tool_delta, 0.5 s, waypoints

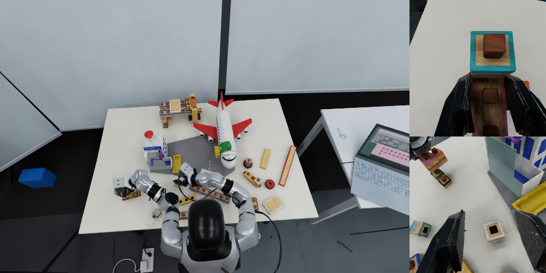R -159 1022 390, -82 50 29, 44 22 87, 52. L -435 1057 330, -68 71 -19, -27 0 96, 31. Camera 1153, -2 85 52, 100 2 0

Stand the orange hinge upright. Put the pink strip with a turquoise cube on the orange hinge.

R490497514489501477501 L500500500500500500487
